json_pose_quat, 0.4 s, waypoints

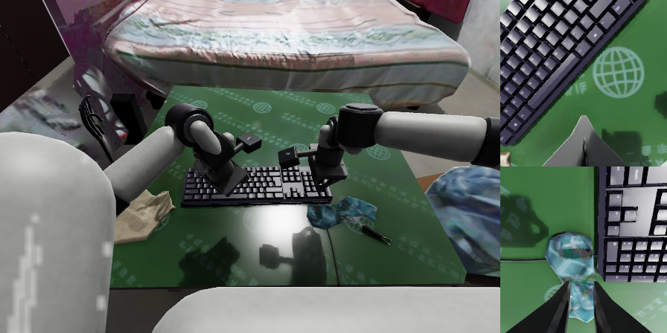R 459 -121 113, 0 0 -100, 100 -1 0, 20. L 441 94 118, 23 -22 -95, -71 -70 -1, 0. Base. Camera 65 58 582, 70 -1 -72, 0 -100 1
{"right": {"position": [0.459, -0.121, 0.113], "rotation": [0.001, -0.710, -0.704, 0.001], "gripper": 0.020}, "left": {"position": [0.441, 0.094, 0.118], "rotation": [0.058, 0.911, -0.380, 0.151], "gripper": 0.000}, "base": [0.000, 0.000, 0.000]}

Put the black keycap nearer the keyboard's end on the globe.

{"right": {"position": [0.458, -0.121, 0.113], "gripper": 0.019}, "base": [0.020, 0.004, 0.002]}
